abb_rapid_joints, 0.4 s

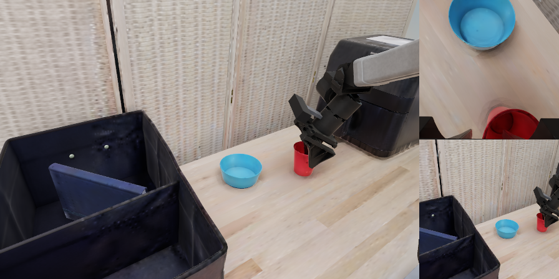R joints -24 109 81 -51 -27 -78, 370 -120 65, 33 35 -88, 82 -57 9, 42. Camera -9 461 491, 72 -48 -50, -54 -84 2
MoveAbsJ [-23.7,109.1,81.0,-51.3,-27.0,-77.7], vmax, fine, tool0;
g_MoveTo 42.5;

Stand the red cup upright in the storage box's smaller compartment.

MoveAbsJ [-22.9,109.5,80.8,-50.7,-26.2,-76.9], vmax, fine, tool0;
g_MoveTo 42.3;
